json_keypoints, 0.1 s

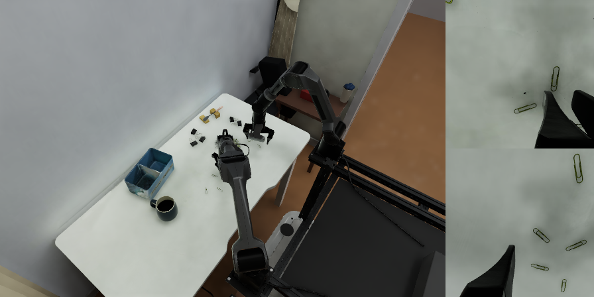R 322 -292 53, -4 -1 -100, 96 26 -4, 98. L 345 -38 33, 0 0 -100, -99 15 0, 25. Camera -98 575 1120, 38 -51 -77, -80 -60 0
{"right": {"points": [326.9, -290.7, 173.1, 265.6, -307.0, 55.5, 379.3, -276.2, 51.0]}, "left": {"points": [345.6, -37.9, 153.1, 323.1, -34.3, 33.1, 367.4, -41.2, 33.0]}}

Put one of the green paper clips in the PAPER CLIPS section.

{"right": {"points": [327.2, -290.6, 173.3, 265.7, -307.1, 55.6, 379.7, -276.2, 51.1]}, "left": {"points": [347.1, -44.5, 140.5, 323.9, -41.1, 20.6, 369.4, -47.6, 20.4]}}
